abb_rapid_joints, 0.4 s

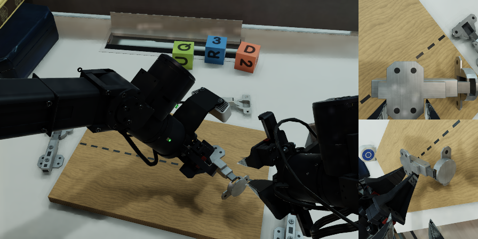R joints 21 69 51 -27 -18 76, 302 -127 161, 50 54 -68, -53 -44 -73, 32. L joints -40 115 90 -30 12 1, 371 -55 85, 25 -52 -82, -72 -66 20, 32. Camera -29 -67 613, 68 9 -73, 13 -99 0
T_ROB_R: MoveAbsJ [21.4,68.8,50.8,-26.7,-17.9,76.0], vmax, fine, tool0;
T_ROB_R: g_MoveTo 31.7;
T_ROB_L: MoveAbsJ [-40.3,115.2,89.8,-30.3,12.0,1.3], vmax, fine, tool0;
T_ROB_L: g_MoveTo 31.9;

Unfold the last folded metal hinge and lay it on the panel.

T_ROB_R: MoveAbsJ [12.3,90.5,75.5,-59.8,-38.3,56.9], vmax, fine, tool0;
T_ROB_R: g_MoveTo 31.6;
T_ROB_L: MoveAbsJ [-43.9,95.8,56.0,10.4,3.6,17.4], vmax, fine, tool0;
T_ROB_L: g_MoveTo 0.0;
